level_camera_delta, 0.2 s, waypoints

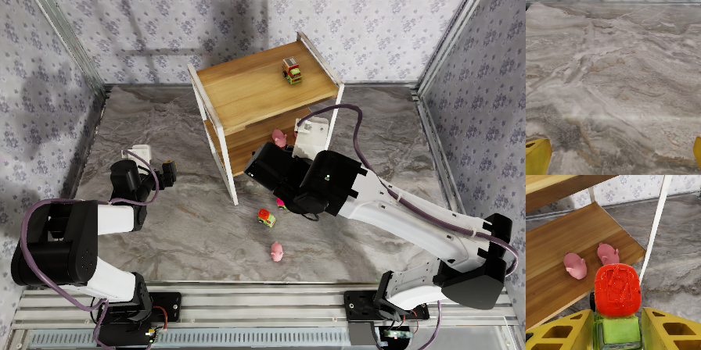R 87 556 377, 16 53 84, 98 0 -19, 29. L -328 783 490, -3 45 89, 100 -2 4, 93. Camera 852, 0 86 50, 100 1 0

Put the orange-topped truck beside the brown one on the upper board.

R480430494499471498496 L500500500
